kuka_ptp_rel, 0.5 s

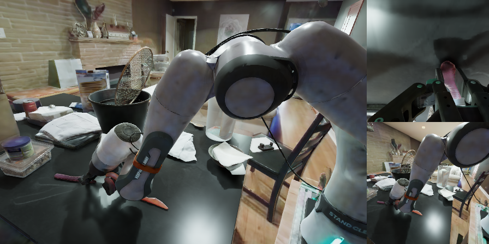R joints 35 58 -17 -96 -6 191 27, 743 277 18, 62 11 -78, -19 98 -1, 23. Camera 159 505 522, 52 -74 -41, -80 -59 6

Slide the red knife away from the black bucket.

PTP_REL {A1 7.03, A2 7.53, A3 -6.80, A4 7.07, A5 5.45, A6 -5.38, A7 7.24}
GRIP(0.0)
